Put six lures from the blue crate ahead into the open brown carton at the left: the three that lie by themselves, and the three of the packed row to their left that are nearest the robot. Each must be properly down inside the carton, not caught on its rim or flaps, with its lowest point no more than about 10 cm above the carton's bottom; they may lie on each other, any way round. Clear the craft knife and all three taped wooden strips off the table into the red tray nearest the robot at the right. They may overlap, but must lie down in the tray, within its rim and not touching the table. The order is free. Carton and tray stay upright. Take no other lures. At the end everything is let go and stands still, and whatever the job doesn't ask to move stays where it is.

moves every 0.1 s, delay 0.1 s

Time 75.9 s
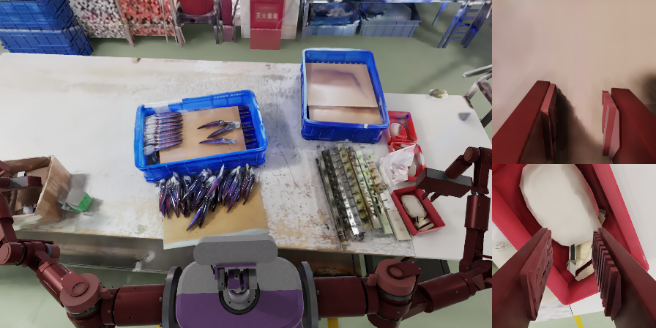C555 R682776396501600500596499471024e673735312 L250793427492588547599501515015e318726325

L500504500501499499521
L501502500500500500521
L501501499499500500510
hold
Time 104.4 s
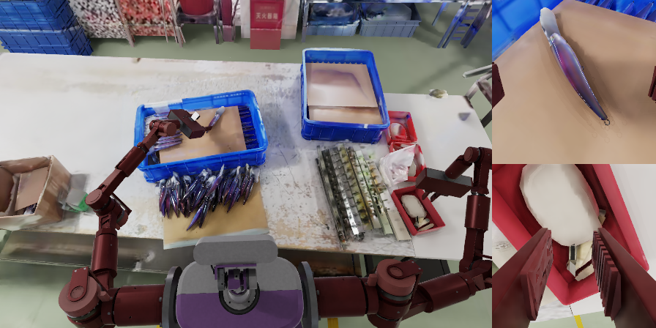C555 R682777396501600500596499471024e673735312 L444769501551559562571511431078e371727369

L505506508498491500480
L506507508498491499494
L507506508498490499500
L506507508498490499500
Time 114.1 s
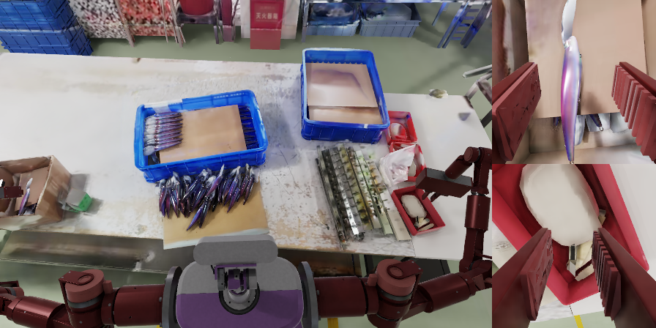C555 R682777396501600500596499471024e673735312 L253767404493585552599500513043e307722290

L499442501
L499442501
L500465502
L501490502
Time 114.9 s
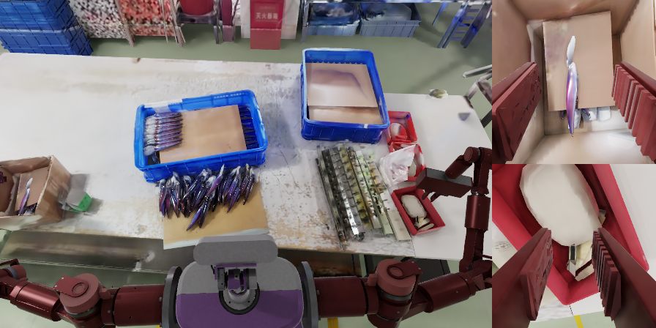C555 R682777396501600500596499471024e673735312 L253743404493584553599500513043e307718298

hold
hold
hold
hold
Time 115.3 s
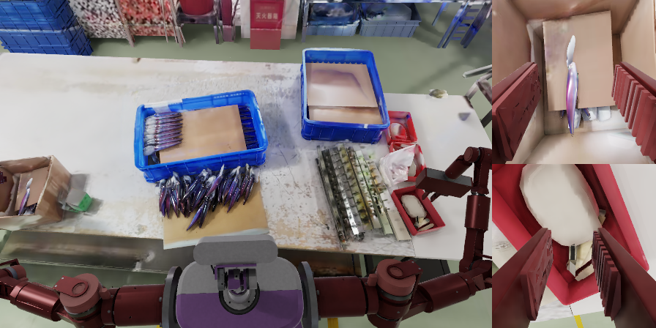C555 R682777396501600500596499471024e673735312 L253743404493585553599500513043e307718298

hold
hold
hold
hold
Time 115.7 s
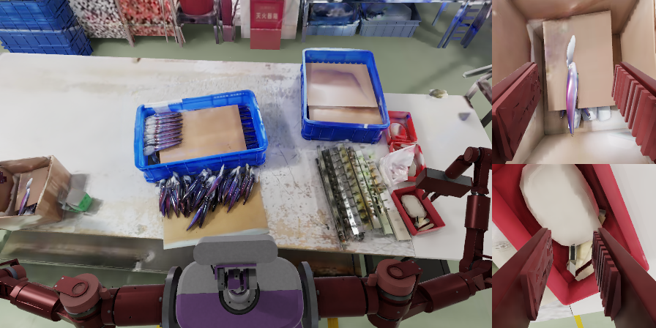C555 R682777396501600500596499471024e673735312 L253744404493585553599500513043e307718298

done
